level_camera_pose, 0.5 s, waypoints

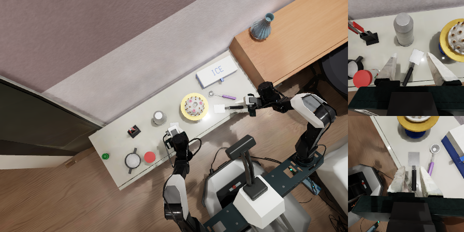R 329 1304 240, -77 64 -4, -5 0 100, 35. L -14 1275 108, -34 70 63, 89 2 46, 66. Camera 1418, 0 99 15, 100 0 0
R582826310423564496495500600035 L496819277466570563589502546066

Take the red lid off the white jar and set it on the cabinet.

L478824256461567563586501552077
